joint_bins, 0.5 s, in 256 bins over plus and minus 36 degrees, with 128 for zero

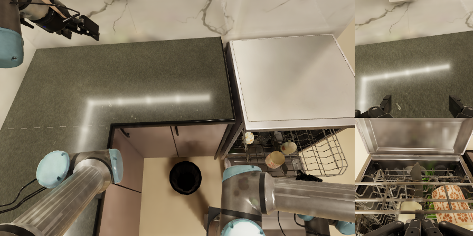R joints -1 -25 125 -178 -44 -106, 383 -629 626, 69 25 -68, -34 94 0, 0. L joints -75 -55 -112 -77 84 -168, 383 302 1280, 45 10 -89, 19 -98 -1, 88. Camera 33 -155 1662, 40 21 -89, 33 -94 -7

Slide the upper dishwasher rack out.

114 124 130 144 124 109 0 128 128 128 128 128 128 255
